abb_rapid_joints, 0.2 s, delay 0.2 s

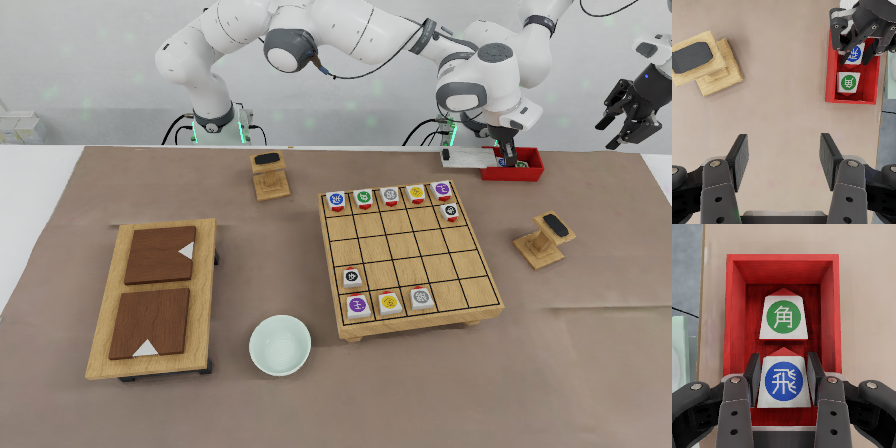R joints 61 53 18 -64 -11 138 -12, 229 424 40, 1 40 -91, 100 -2 0, 39. L joints -52 -56 51 -129 28 89 76, 359 533 247, -2 -21 -98, -100 -2 2, 56. Camera 1052 -54 873, -59 1 -81, 0 100 2
T_ROB_R: MoveAbsJ [60.6,52.5,18.1,-64.4,-11.0,138.1,-11.7], vmax, fine, tool0;
T_ROB_R: g_MoveTo 39.4;
T_ROB_L: MoveAbsJ [-51.7,-55.6,51.0,-129.4,28.1,89.3,76.4], vmax, fine, tool0;
T_ROB_L: g_MoveTo 56.4;

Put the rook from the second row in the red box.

T_ROB_R: MoveAbsJ [60.6,52.0,18.2,-64.1,-10.9,137.3,-11.7], vmax, fine, tool0;
T_ROB_R: g_MoveTo 50.4;
T_ROB_L: MoveAbsJ [-45.3,-58.3,52.6,-139.8,26.1,92.5,67.4], vmax, fine, tool0;
T_ROB_L: g_MoveTo 87.2;
